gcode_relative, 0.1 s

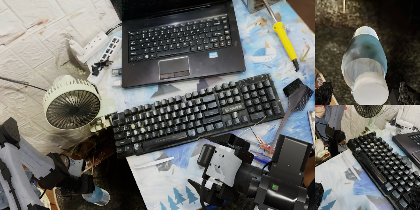R 175 -122 733, 40 84 -38, 92 -36 17, 94. L 185 384 203, 0 0 -100, 19 -98 0, 69. Camera -3 -202 1434, 39 24 -89, 9 -97 -22

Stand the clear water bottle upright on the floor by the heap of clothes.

T1 G91 G1 X0.0 Y0.0 Z0.0 A0.0 B0.0 C0.0 S93.9
T2 G91 G1 X0.2 Y0.4 Z4.4 A0.0 B0.0 C0.0 S70.0
